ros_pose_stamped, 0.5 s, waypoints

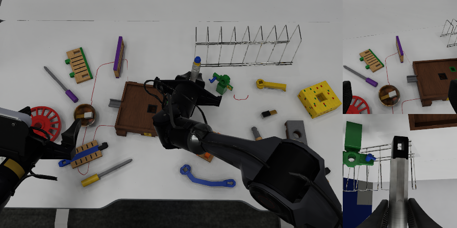R 423 -53 133, 83 -24 -51, 30 95 3, 20. L 252 240 251, 86 -21 -46, -24 -97 -1, 101. Camera -7 -10 853, 42 1 -91, 2 -100 -1
right_pose: {position: {x: 0.4228, y: -0.0532, z: 0.1334}, orientation: {x: 0.138, y: 0.858, z: -0.060, w: 0.492}}
right_gripper: {position: 0.0200}
left_pose: {position: {x: 0.2522, y: 0.2398, z: 0.2509}, orientation: {x: 0.847, y: -0.106, z: 0.518, w: 0.061}}
left_gripper: {position: 0.1010}

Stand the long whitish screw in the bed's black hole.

right_pose: {position: {x: 0.3985, y: 0.0131, z: 0.1290}, orientation: {x: 0.046, y: 0.845, z: -0.023, w: 0.533}}
right_gripper: {position: 0.0000}
left_pose: {position: {x: 0.2522, y: 0.2400, z: 0.2511}, orientation: {x: 0.846, y: -0.105, z: 0.519, w: 0.061}}
